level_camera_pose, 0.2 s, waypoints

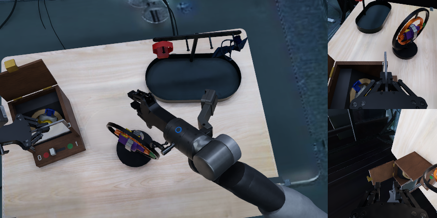R -68 835 285, -65 46 60, 16 86 -49, 25. L -302 945 249, 82 47 32, 37 0 -93, 4. Camera 1121, 0 95 30, 100 0 0
R483709321435546560516586451025 L424736312582547532537500407004

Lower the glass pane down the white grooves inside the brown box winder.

R483709321435546561516586452026 L424738312582548532537500407000
